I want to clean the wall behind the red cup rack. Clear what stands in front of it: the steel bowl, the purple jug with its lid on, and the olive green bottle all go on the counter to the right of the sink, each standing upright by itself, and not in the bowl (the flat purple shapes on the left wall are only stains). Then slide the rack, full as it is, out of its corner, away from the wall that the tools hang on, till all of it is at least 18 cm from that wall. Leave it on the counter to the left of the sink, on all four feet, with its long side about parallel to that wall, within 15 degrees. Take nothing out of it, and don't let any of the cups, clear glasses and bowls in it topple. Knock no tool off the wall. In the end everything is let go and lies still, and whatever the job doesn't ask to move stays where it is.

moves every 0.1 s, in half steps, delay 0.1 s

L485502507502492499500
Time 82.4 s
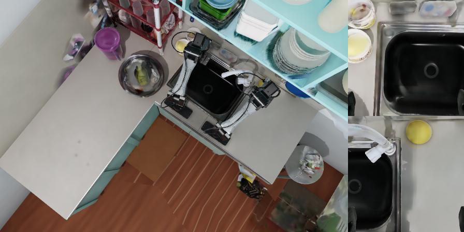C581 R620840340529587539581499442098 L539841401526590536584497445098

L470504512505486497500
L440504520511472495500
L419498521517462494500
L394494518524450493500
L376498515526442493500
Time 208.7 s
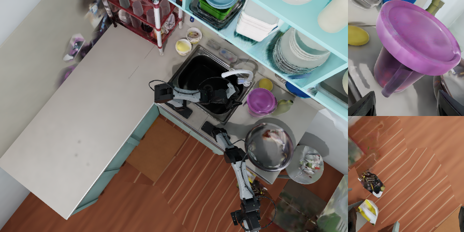C581 R600869163511586451403500477098 L602867339594534501518453414059

L532496499567546511500
L530500496557544510500
L526498493551540507500
L520496495538532505500
L514496496530526503500
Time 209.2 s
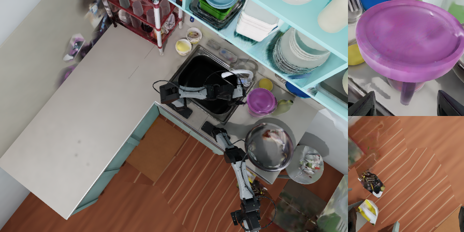C581 R600869163511586451403500477098 L608867340590544492497488401059

L508494498516516500500
L503494498508510498500
L500496500503506498500
hold
hold
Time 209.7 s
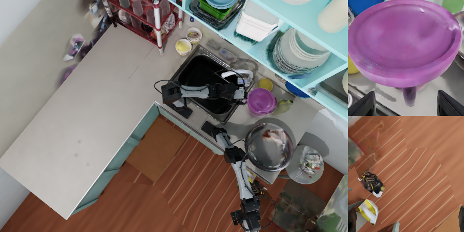C581 R600869163511586451403500477098 L609866339588545489488498401059

hold
hold
hold
L509498499
L517498501
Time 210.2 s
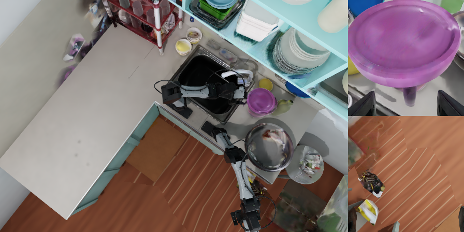C581 R600869163511586451403500477098 L609866339588545488487498401059

L523500500
L526500501
L526498496
L524498493
L521498492
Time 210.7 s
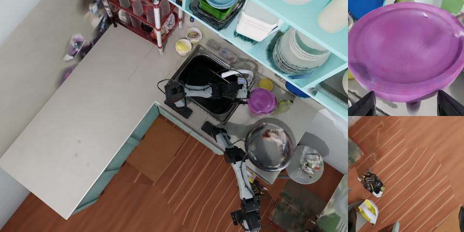C581 R600869163511586451403500477098 L614866340588545488487498401059

L520498490
L520500488
L520500488
L522500489
L522500489
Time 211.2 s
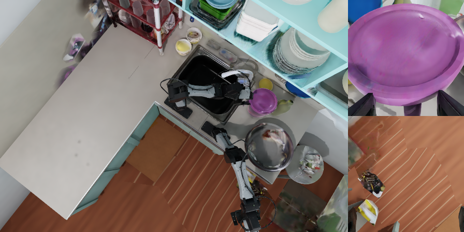C581 R600869163511586451403500477098 L618866338588545487486498401059

L522500489
L520500488
L519500489
L517500490
L512500493
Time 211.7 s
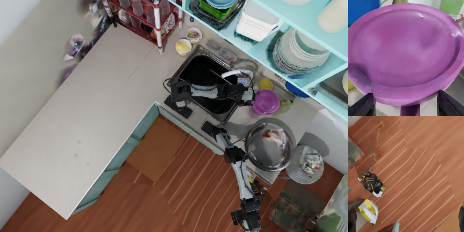C581 R600869163511586451403500477098 L621866337588545487486499401059

L508500493
L504500495
L504500495
L504500495
L504500495
L502500496
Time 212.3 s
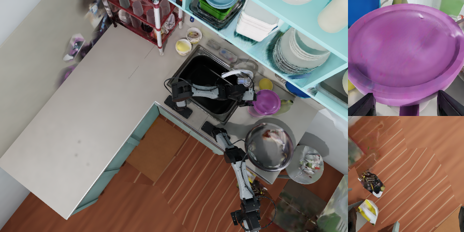C581 R600869163511586451403500477098 L622866337588545487486499401059

hold
hold
hold
hold
L481494500500496500500
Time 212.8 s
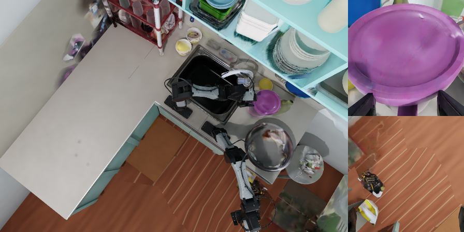C581 R600869163511586451403500477098 L623866336588545488488498401059

L462488502501494502500
L426474505499488503500
L396464507499484503500
L375452518500480504500
L368448529500476507500
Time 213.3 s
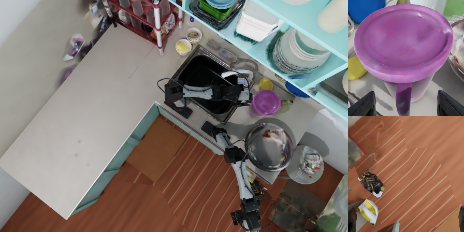C581 R600869163511586451403500477098 L612860336588547493493498400059

L361440540501474509500
L359428549500474512500
L361408552501472509500
L362392551501472502500
L367408567499460503500
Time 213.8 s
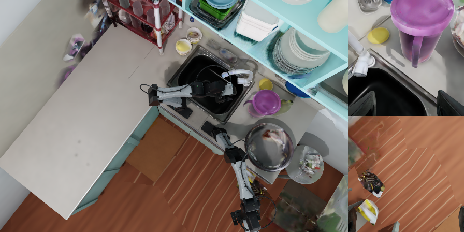C581 R600869163511586451403500477098 L581847343581558505508498400059

L374426586499448505500
L397460605499436505500
L415488615500432507500
L417510614496430509500
L412516610495428508500
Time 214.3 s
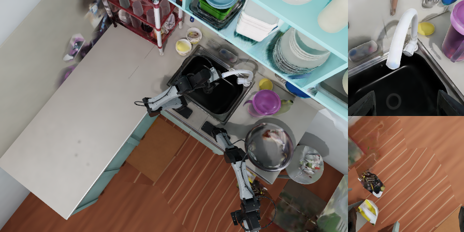C581 R600869163511586451403500477098 L558835363571561536547498412059

L403518599495430508500
L395520590492430507500
L384522575491430508500
L381522563490432506500
L375520545491432505500
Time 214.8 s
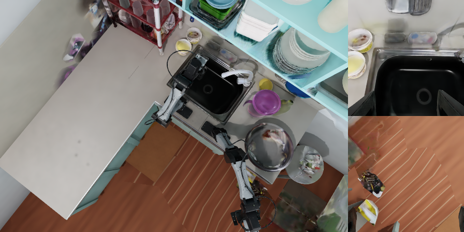C581 R600869163511586451403500477098 L537837384540565565586498449059

L372518536490432503500
L369518519489432502500
L367520508489432502500
L369524500489434497500
L367530497490434495500
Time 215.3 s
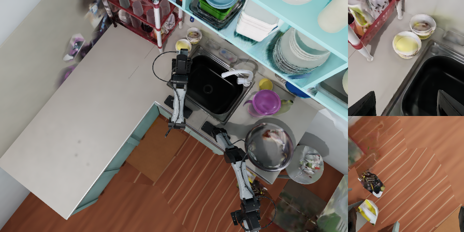C581 R600869163511586451403500477098 L508839391501569573600498500059

L363548506493438488492
L361564517494442483492
L363586520494450475492
L364596519498456471500
L366598514504460467500
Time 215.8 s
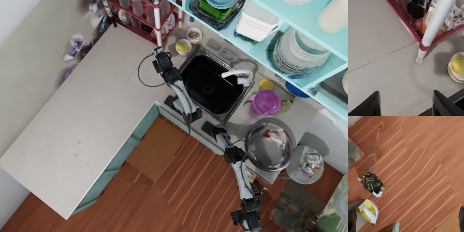C581 R600869163511586451403500477098 L474846395470569565586491549050

L367596508509462464500
L379594529514468458500
L391592552520472453500
L422590592523482446500
L446578619526486442500
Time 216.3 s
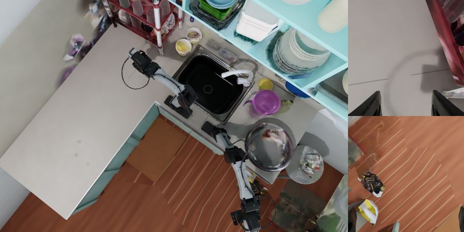C581 R600869163511586451403500477098 L442864404466571562566471569049

L464552641529490445500
L478538652532492448500
L493532635526492451500
L501530617521492454500
L505520586517494462500
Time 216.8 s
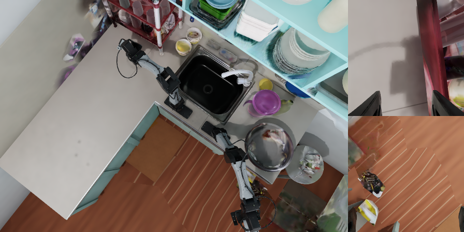C581 R600869163511586451403500477098 L432877432482569570548443567049

L505512562515496470500
L508506533509498480500
L508500516506500487500
L509500506504502491500
L509500504503504493500
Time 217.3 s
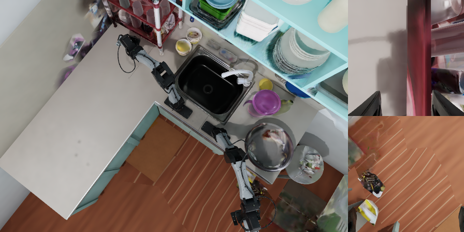C581 R600869163511586451403500477098 L431879442488566574537434565049

L508504502501504495500
L508504502501504497500
L507504500
L505504501
L504504500
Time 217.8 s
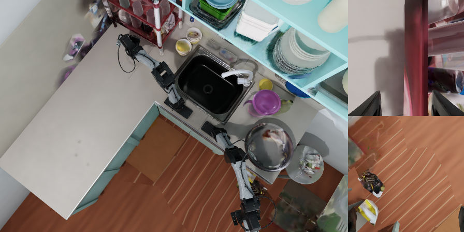C581 R600869163511586451403500477098 L432879442489565575536432564049

L503504498
L502504499
L502504499
L502504499
L502504499
L501504497
L501504497
L501504497
L502512515
L504518533499502498500
L504530556
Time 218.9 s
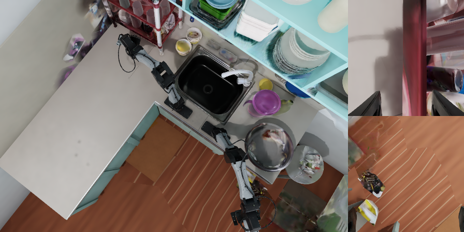C581 R600869163511586451403500477098 L433880443491566575537432564049

L497530572501502502500
L490526576
L484528570
L480524556501492502500
L479522546501492502500
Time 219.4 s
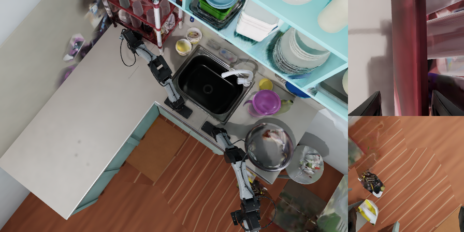C581 R600869163511586451403500477098 L435890457495566575540433562049

L480504529503492501460
L482492516504492502460
L480492503499490503473
L482496501502492499478
L482496501502492499478
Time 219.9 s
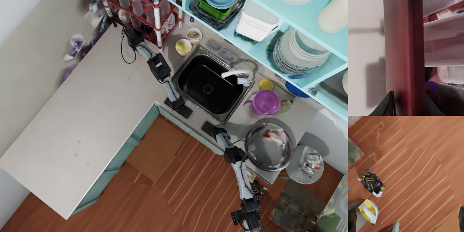C581 R600869163511586451403500477098 L435892462495566575540433562024

L482496501502492499478
L473496491503488501490
L466496479503484501490
L455498464502478499490
L445498449502472499490
L438498437501472497490
L431498425500472496490
L422498414498474497490
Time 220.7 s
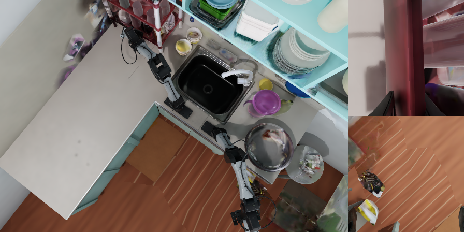C581 R600869163511586451403500477098 L435892461492565576540433562024

L415498402497476495490
L408498395497476495490
L402498389497476495490
L399498384497476495490
L396498383498474497490
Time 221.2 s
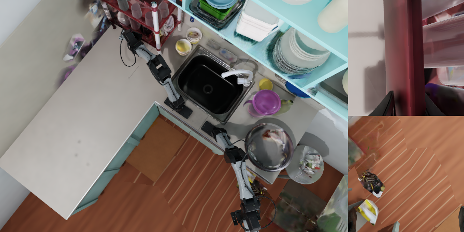C581 R600869163511586451403500477098 L432892457493565576541432561024

L395496381497474495490
L395498381497472495490
L394496380497472495490
L394496380497470495490
L393496378497468495490
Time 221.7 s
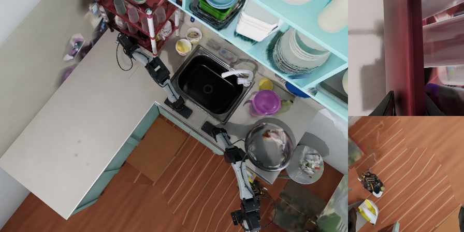C581 R600869163511586451403500477098 L428892449495564576543432560024

L392496376497468495490
L392496376499468494490
L391496374499466494490
L392496373499466494490
L392496373497466495490
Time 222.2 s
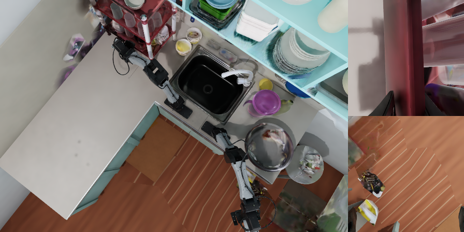C581 R600869163511586451403500477098 L422892442497564577544432559024

L392496373497466495490
L394496375497466495490
L394496375499466494490
L394496375499466494490
L394496375499466494490
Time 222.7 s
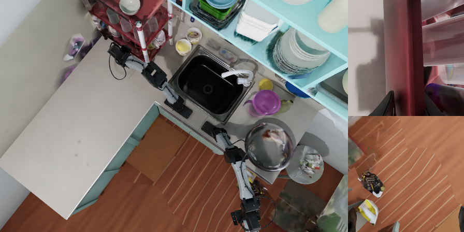C581 R600869163511586451403500477098 L416892433496564577544432559024

L394496375499466494490
L395498377499466494490
L395496381499468494490
L400496385499468494490
L402498389500468493490
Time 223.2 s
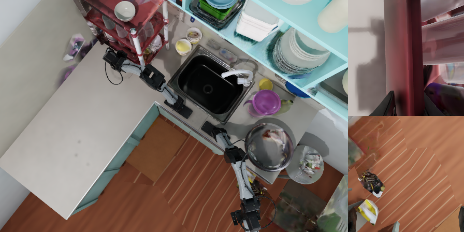C581 R600869163511586451403500477098 L410892424496565576544433560023

L411498400500466493490
L417498410500466493490
L433498428500470493490
L442498444500474493490
L455498462500480493490
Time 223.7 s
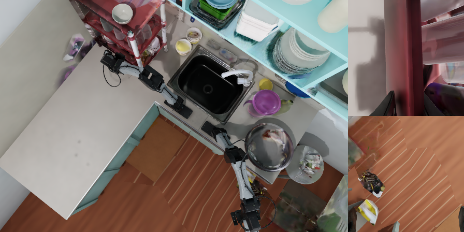C581 R600869163511586451403500477098 L408892421496565576544433560023

L468498478500484493490
L473496486500488493490
L478496495500490493490
L477498493503490493490
L477496493505488492490
L477498493505488492490
L477498493505488492490
L477498493505488492490
L477498493505488492490
L477498493505488492490
L477498493505488492490
L477498493505488492490
L477498493505488492490
L477498493505488492490
L477498493505488492490
L477498493505488492490
L477498493505488492524
L477498493505488492524
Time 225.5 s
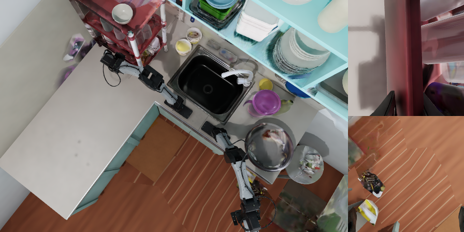C581 R600869163511586451403500477098 L408892421496566575544434561024

L479498492505490492519
L487492494502494496500
L495484499
L497488499
L502482487
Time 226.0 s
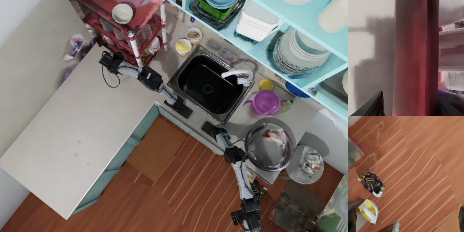C581 R600869163511586451403500477098 L405892420494565576538431562044

L505472474
L505454450
L500438427500502507500
L489426397498500513500
L479422377499498517500
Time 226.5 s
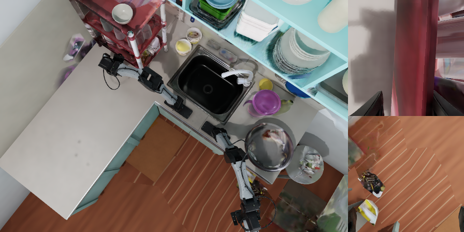C581 R600869163511586451403500477098 L408889414500565576533428561045

L476434379498500520500
L486436403501506521500
L497440441504512521500
L502444461505514523500
L506452482505512520500
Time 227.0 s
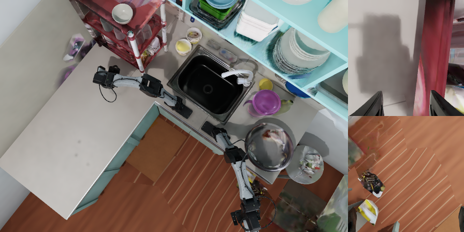C581 R600869163511586451403500477098 L403883391496567575530430564045

L506458494504510518500
L508462502502508515500
L509462504501506513500
L509462504503506512500
L509464504503506512500
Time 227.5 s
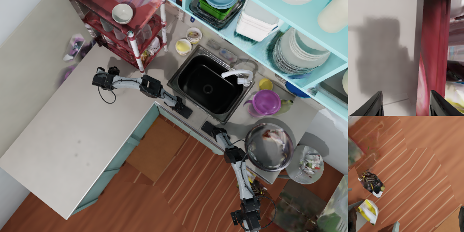C581 R600869163511586451403500477098 L402881389496566575533430563045

L507468503502506511500
L505482504501504506500
L502496503
L501504502
L503504501
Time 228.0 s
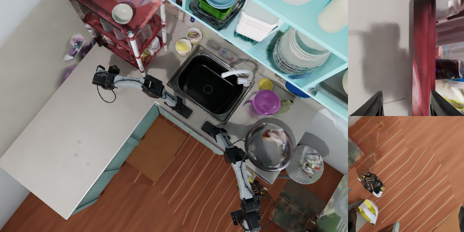C581 R600869163511586451403500477098 L403876390494564576539431561045

L503504501
L501504502
L502504499
L502504499
L500504500
L502504499
L502504499
L502504499
L503504501
L503504501
L502504499
L502504499
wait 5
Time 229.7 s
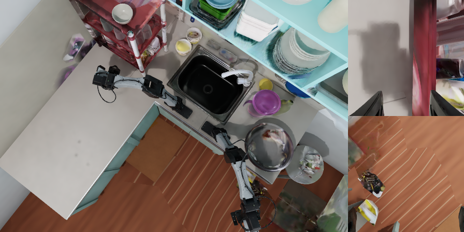C581 R600869163511586451403500477098 L403877390494565576538431561045

done
